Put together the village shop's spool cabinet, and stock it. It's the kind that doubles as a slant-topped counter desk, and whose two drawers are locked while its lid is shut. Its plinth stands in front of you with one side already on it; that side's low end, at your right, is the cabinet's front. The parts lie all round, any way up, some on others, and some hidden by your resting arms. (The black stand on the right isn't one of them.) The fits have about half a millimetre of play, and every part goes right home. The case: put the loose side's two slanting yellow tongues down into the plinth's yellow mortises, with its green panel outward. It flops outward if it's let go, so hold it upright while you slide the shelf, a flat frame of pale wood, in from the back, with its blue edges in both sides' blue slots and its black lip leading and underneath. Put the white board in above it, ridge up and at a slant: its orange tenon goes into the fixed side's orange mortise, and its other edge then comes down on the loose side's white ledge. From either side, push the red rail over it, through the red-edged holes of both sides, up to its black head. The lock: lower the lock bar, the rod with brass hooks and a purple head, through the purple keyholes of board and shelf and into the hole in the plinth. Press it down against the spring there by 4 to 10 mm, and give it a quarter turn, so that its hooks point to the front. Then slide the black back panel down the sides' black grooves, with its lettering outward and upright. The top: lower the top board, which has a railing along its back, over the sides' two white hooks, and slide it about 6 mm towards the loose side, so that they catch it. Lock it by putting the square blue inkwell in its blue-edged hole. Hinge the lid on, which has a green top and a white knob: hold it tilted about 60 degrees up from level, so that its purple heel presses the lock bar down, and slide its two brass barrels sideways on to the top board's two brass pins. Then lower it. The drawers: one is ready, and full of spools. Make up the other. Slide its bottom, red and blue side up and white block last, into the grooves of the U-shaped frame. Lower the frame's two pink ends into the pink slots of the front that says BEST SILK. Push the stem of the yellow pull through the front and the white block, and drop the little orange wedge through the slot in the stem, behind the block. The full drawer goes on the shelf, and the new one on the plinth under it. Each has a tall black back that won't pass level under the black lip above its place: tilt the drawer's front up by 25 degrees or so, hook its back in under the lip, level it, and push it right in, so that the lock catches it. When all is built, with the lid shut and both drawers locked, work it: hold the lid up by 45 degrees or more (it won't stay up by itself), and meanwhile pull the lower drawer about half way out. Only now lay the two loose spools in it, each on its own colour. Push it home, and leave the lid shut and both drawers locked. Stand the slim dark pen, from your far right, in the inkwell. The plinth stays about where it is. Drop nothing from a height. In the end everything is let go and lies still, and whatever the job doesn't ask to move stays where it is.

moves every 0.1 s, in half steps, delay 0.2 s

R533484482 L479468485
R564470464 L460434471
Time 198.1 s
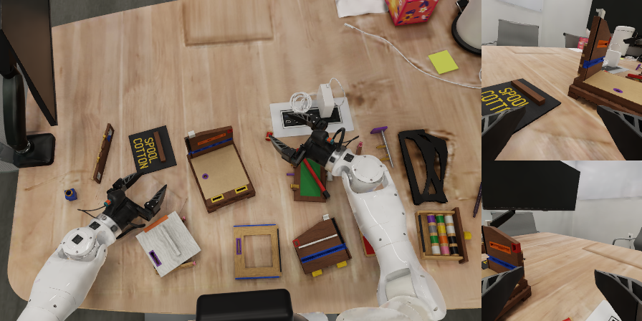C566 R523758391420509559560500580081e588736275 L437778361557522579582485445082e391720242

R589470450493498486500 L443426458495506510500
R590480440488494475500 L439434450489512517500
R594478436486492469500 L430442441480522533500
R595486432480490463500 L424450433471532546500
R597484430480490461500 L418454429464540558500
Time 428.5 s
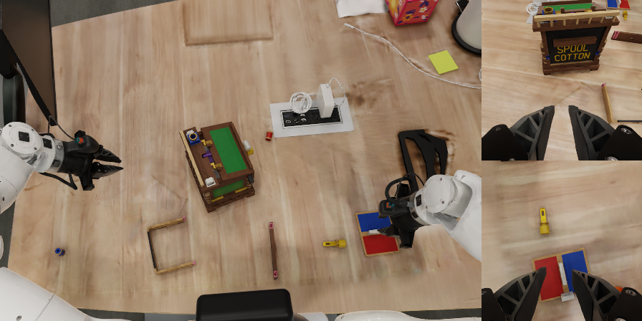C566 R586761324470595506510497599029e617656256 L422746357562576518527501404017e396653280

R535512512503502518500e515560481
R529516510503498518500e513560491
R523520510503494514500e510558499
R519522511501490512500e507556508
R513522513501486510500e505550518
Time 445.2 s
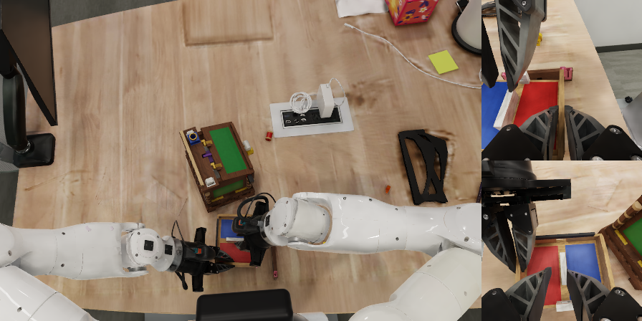C566 R497763313449586503509502600021e604692296 L494772301577564500498501400006e393672285

R621518524484490507500 L540514470498498500495
R619518520486492505500 L521506483
R617518517490492505500 L511502489e529486524
R615518515496496502500 L504498494e530478526
R615520515500498500500 L502498496
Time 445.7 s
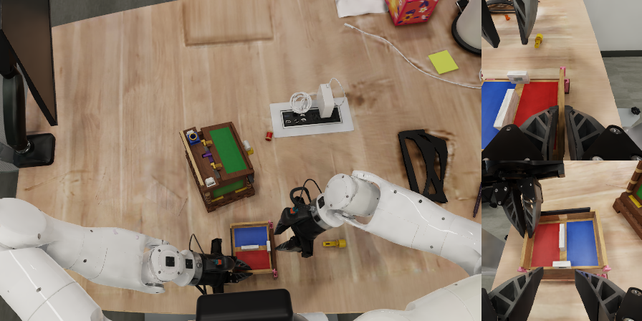C566 R523766314443580480492518598036e615685280 L503776297577564505506500400006e401675294

R613520513504500496500 L502498498
R615520513508504493500 L502498498
R612518509514506493500 L502498498e525482518
R614520509519508491500 Le529478520
R604522509519510489500 L502498496
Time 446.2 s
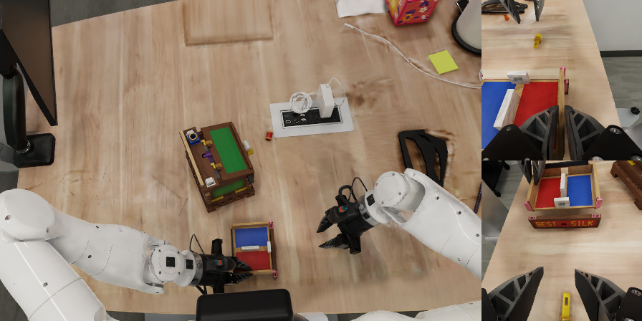C566 R551771317444581482489515598036e619684267 L503776297577564505506500400006e405673297

R590524508519510489500
R554528503512506493500
R524532498504504494500 Le519488511
R508520497 Le519488511
R504508496
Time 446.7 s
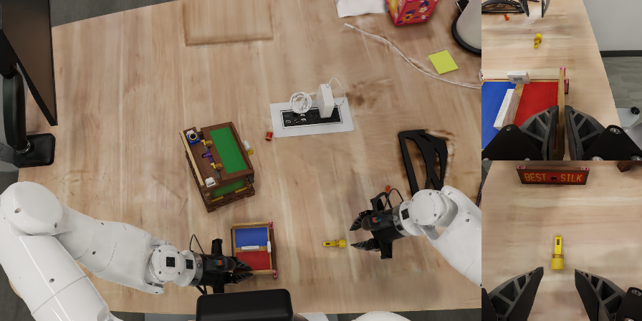C566 R570777319450586498495500600036e621683254 L503776297577564505506500400006e408670300

R504504498
R504504498
R504502498
R504502500
R504502500
R504502500
R504502498
R504502498
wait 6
R488524501
R474546500
R468552494
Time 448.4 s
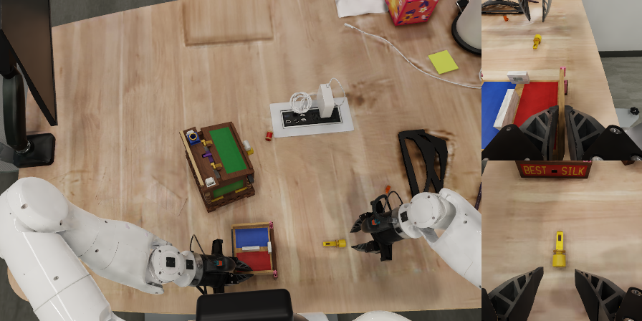C566 R571779319451587498496500600036e621684255 L503776297577564504505500400006e410669301

R472546492
R480534495
R484526493
R492512497500500500464
R496504498500500500464
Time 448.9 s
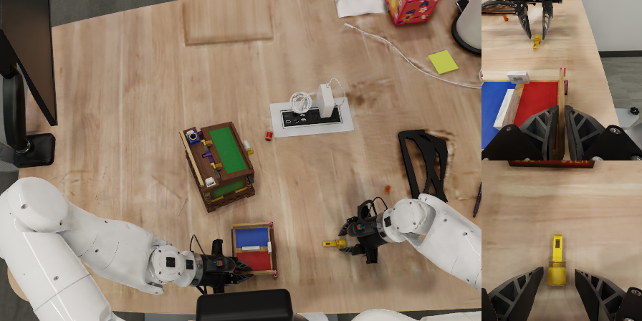C566 R565789319451587498496500600036e620685262 L503776297577564504505500400006e410669301

R498502498500500500478
R498502498500500502481
R498502498500500502481
R500502498498500500481
hold
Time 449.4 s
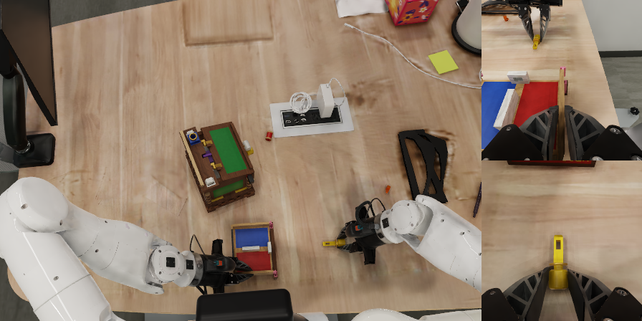C566 R564790319451587498496500600020e620685263 L503776297577564504505500400006e410669301

hold
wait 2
R494466498 L500504500
R490432497 L500506502500498502495
R446446501 L500506502
R410480496506500504490 Le519490511
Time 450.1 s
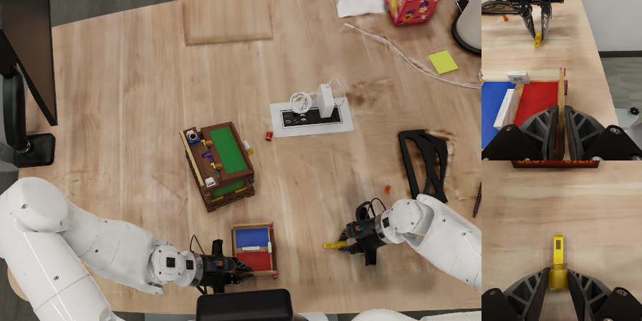C566 R564787317451587496496502600020e620685262 L503776296577564504506500400006e410669301

R397506483502496504490 Le521488511
R407522478
R429522481
R449516483
R475508490 Le512492505
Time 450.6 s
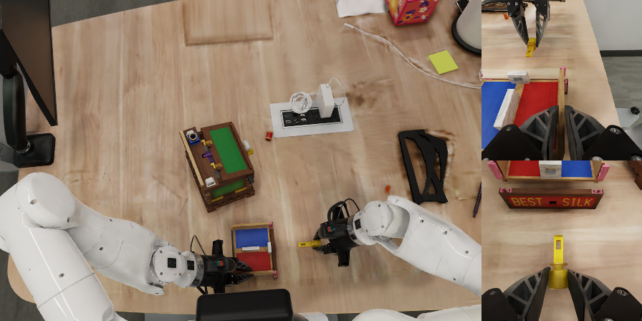C566 R547784317451587499497499600020e620685266 L503777296577564505506500400006e413668303

R488502493 Le512492505
R496498498
R496498498
R496498498
R496498498
